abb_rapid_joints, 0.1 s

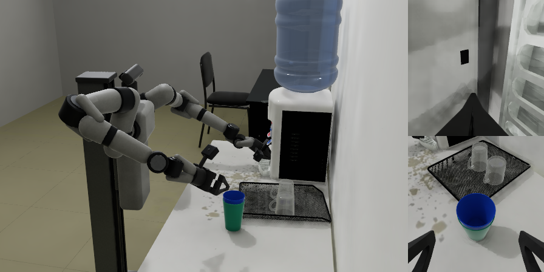R joints -76 108 -91 -124 62 -7 -35, 383 -256 208, 57 64 -51, 74 -67 0, 88. L joints -27 68 -40 -96 -20 8 -9, 609 366 39, 82 -6 -56, -56 4 -83, 0. Torso joints 486. Base. Camera 484 -1619 873, -10 93 -34, 99 11 0
T_ROB_R: MoveAbsJ [-76.4,108.1,-91.2,-123.6,61.7,-6.6,-35.4], vmax, fine, tool0;
T_ROB_R: g_MoveTo 87.6;
T_ROB_L: MoveAbsJ [-27.4,67.7,-40.2,-95.5,-20.2,7.6,-9.4], vmax, fine, tool0;
T_ROB_L: g_MoveTo 0.0;
Set_torso [485.5];
Set_base [0.0,0.0,0.0];

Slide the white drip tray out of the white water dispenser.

T_ROB_R: MoveAbsJ [-77.0,109.2,-91.0,-123.7,61.9,-6.3,-35.9], vmax, fine, tool0;
T_ROB_L: MoveAbsJ [-27.8,68.1,-41.3,-95.8,-19.7,7.6,-13.7], vmax, fine, tool0;
